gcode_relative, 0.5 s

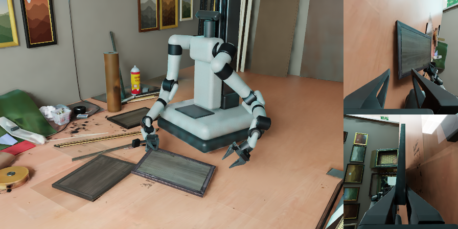R 420 105 82, 30 95 -9, 7 -12 -99, 17. L 227 453 111, 69 -34 -64, 42 -53 74, 50. Camera 1256 1504 883, -52 -78 -34, -83 56 0

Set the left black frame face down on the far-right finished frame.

T1 G91 G1 X4.7 Y-16.8 Z29.2 A6.5 B3.1 C-1.4 S0.0
T2 G91 G1 X0.0 Y0.0 Z0.0 A0.0 B0.0 C0.0 S50.1
